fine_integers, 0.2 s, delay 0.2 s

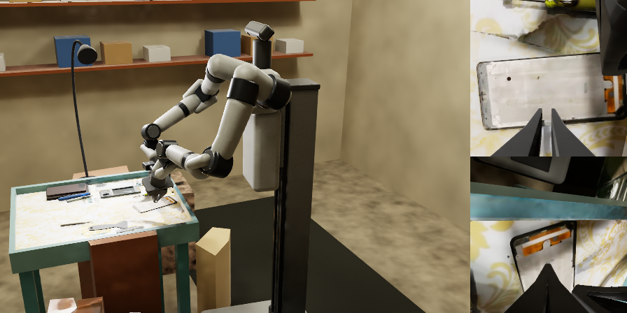R 349 -206 37, -13 48 -87, -24 83 50, 0. L 390 -145 35, 11 -40 -91, -96 -27 0, 8. Base. Camera 507 1544 812, -23 -91 -34, -97 24 0
34947,-20596,3669,4211,-29420,-7923,0,38962,-14534,3497,22621,-17159,4868,822,0,0,0

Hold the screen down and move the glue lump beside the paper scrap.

35392,-20736,5194,3953,-29427,-7876,4084,38693,-13431,4094,22549,-17147,5015,163,0,0,0
